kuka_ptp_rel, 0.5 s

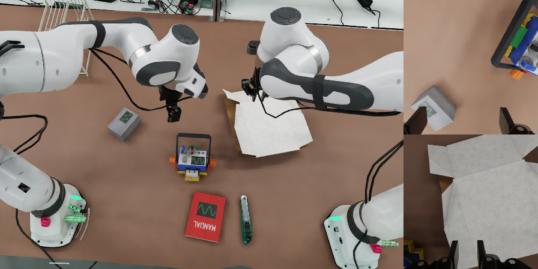R joints 25 -5 19 -126 2 121 43, 353 -156 267, 0 0 -100, 2 -100 0, 25. L joints -29 0 -27 -123 5 111 8, 297 155 238, -5 22 -97, -90 -42 -6, 84. Camera -200 1 1110, 43 3 -90, 8 -100 1

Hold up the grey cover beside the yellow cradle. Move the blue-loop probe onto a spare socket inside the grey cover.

R: PTP_REL {A1 2.63, A2 3.96, A3 3.39, A4 2.40, A5 -1.39, A6 1.42, A7 6.89}
R: GRIP(25.9)
L: PTP_REL {A1 3.02, A2 -6.12, A3 3.39, A4 -7.20, A5 -3.09, A6 4.48, A7 -0.40}
